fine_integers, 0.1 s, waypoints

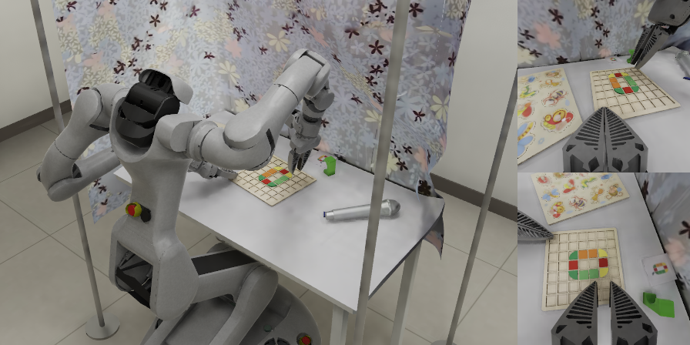R 579 24 55, 7 26 -96, 98 -22 1, 27. L 451 194 19, 75 -25 -61, -32 -95 0, 0. Camera -855 -990 1234, 64 52 -56, 63 -77 0
57851,2354,5503,-23147,-18522,-3244,2699,45098,19387,1936,26588,-4377,13139,0

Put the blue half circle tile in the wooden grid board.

55527,-5782,5489,-25003,-16305,-3448,2649,44947,19390,1742,26626,-4304,13058,0
